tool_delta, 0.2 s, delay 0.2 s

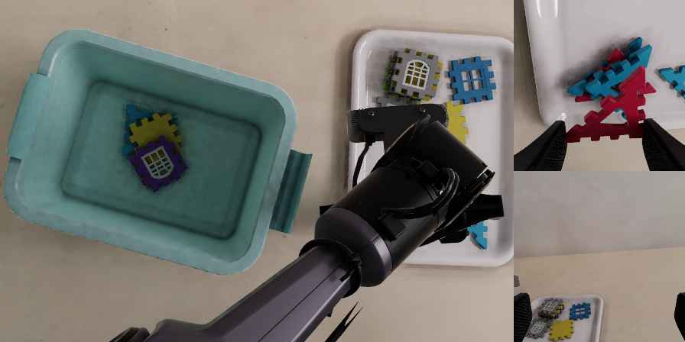R 381 504 -90, -7 12 99, 99 12 6, 100. L 192 669 -21, 17 97 -19, 98 -16 6, 53. Camera 729, 7 100 5, 100 -7 0

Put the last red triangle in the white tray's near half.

R500500500500500500500 L502507512499497501494
